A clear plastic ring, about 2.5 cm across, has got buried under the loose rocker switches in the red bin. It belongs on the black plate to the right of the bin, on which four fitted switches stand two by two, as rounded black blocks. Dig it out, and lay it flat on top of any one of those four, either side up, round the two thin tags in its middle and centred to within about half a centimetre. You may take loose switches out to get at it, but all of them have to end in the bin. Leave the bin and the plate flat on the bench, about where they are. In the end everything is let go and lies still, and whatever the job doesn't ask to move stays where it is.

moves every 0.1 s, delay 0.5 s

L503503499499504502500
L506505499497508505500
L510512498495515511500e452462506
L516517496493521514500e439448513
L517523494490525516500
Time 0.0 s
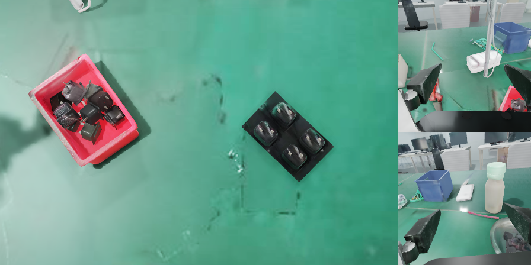C576 R578666318476526594597503525089e584677162 L415665320529524593595500470088e396675166

L517522495490526517500
L516521497491525518500
L518521496491526517500
L518520495491526517500e463435557
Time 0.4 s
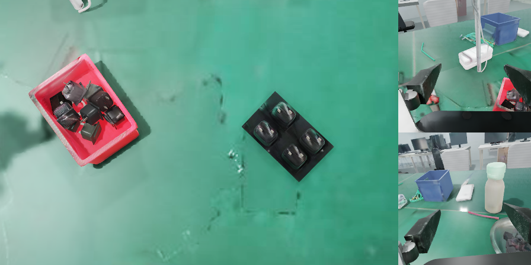C576 R578666318476526594597503525089e584677162 L420668319541532585588509454088e384666169

L516521496491526517500e471426564
L518522494491526517500
L516522495491526518500
L517521495490526518500
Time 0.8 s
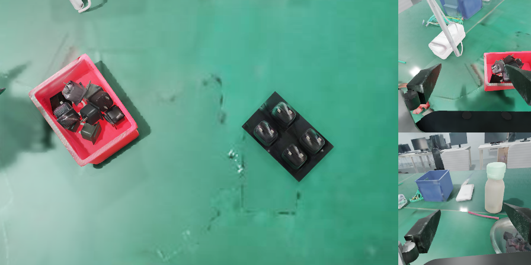C576 R578666318476526594597503525089e584677162 L429676315559555559560520422088e363644185

L516522495490526518500
L516522495491525517500
L516519496492524516500
L512513497494518512500
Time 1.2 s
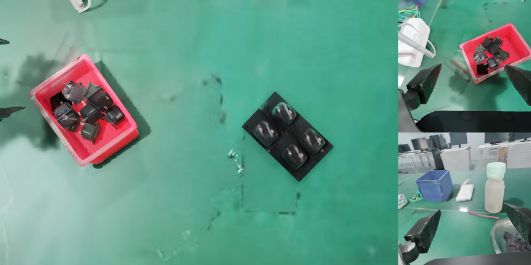C576 R578666318476526594597503525089e584677162 L437684313560575528520520404088e354614212

L507509500496511507500
L502505501498505503500
L500502501
hold
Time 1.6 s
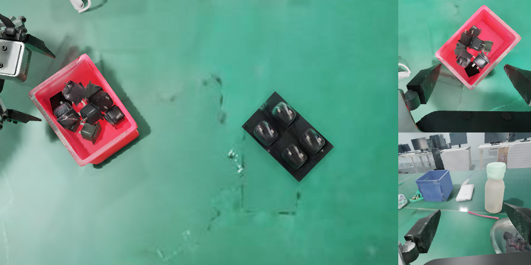C576 R578666318476526594597503525089e584677162 L444692309544590497478507403088e363587244

hold
hold
L499501502501503502490
L499501504502505504490
